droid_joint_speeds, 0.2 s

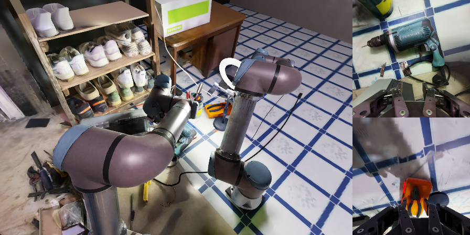R joints 34 -57 76 -88 -73 -140, 515 -647 133, 7 45 -89, -99 15 0, 42. L joints 42 -74 97 -112 -85 -130, 500 -65 166, 7 8 -99, -99 14 -6, 51. Camera -133 232 961, 58 -37 -72, -54 -84 0

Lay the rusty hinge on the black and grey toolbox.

[0.00, 0.00, 0.00, 0.00, 0.00, 0.00, 0.52, 0.09, 0.41, -0.10, -0.33, -0.15, -0.65, 0.41]
